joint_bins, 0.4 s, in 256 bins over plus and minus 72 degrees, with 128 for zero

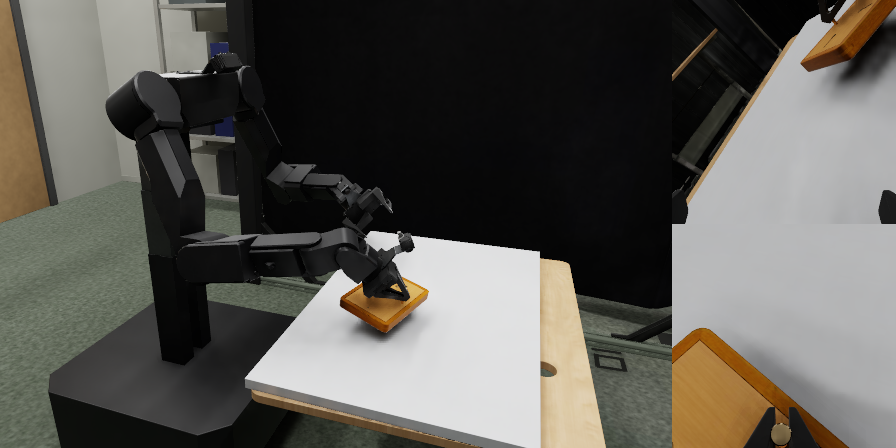R joints -32 11 1 -70 -25 22 59, 601 -208 80, 65 36 -67, 35 -92 -15, 6. L joints 12 -27 -22 98 -13 -29 4, 459 95 119, 66 -74 -14, -61 -43 -66, 90. Camera 784 -1146 581, -31 89 -34, 94 33 0

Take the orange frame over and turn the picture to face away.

119 121 131 139 92 148 159 0 152 125 107 121 106 118 154 229
